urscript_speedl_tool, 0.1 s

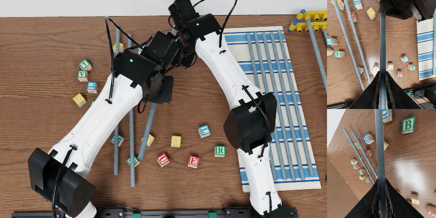R 7 771 457, -41 90 17, 83 44 -33, 12. L -20 707 311, 12 97 23, 99 -8 -15, 12. Camera 925, 0 94 35, 100 0 0

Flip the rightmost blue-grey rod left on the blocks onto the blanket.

speedl(in_tool([0.007, 0.008, 0.005, 0.00, 0.00, 0.00]), a=5) # right
rq_move(255) # right
speedl(in_tool([-0.001, -0.009, 0.005, 0.01, -0.01, -0.03]), a=5) # left
rq_move(255) # left
